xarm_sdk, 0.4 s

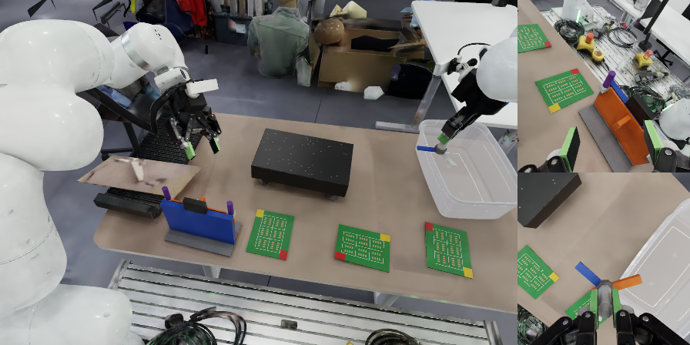R 533 -312 260, 14 15 -98, 71 -71 0, 19. L 423 265 212, -69 -52 -51, -72 55 42, 75. Camera -113 37 798, 64 11 -76, 17 -99 0
right.set_servo_cartesian([532.8, -311.9, 260.2, -179.9, -11.7, 44.9])
right.set_gripper_position(181)
left.set_servo_cartesian([422.9, 264.9, 212.2, 140.4, -49.0, -95.6])
left.set_gripper_position(726)

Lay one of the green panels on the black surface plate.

right.set_servo_cartesian([532.8, -311.7, 260.3, -179.9, -11.8, 44.9])
right.set_gripper_position(2)
left.set_servo_cartesian([422.5, 148.7, 199.8, 163.1, -41.5, -129.1])
